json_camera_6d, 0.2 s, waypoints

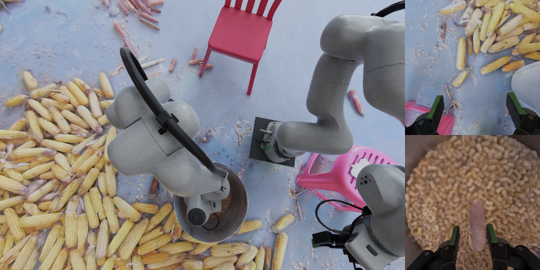R 15 327 1025, 10 8 99, 77 63 -13, 44. L 389 347 583, -10 61 78, -98 -20 3, 91. Camera 1145, 0 -20 -98
{"right": {"position": [0.015, 0.327, 1.025], "rotation": [0.631, -0.776, -0.005, 0.769, 0.626, -0.131], "gripper": 0.044}, "left": {"position": [0.389, 0.347, 0.583], "rotation": [-0.177, 0.762, -0.623, -0.979, -0.203, 0.029], "gripper": 0.091}}

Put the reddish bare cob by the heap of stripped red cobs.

{"right": {"position": [0.019, 0.340, 1.045], "rotation": [0.641, -0.767, 0.027, 0.763, 0.632, -0.135], "gripper": 0.044}, "left": {"position": [0.389, 0.347, 0.583], "rotation": [-0.177, 0.762, -0.623, -0.979, -0.203, 0.029], "gripper": 0.091}}
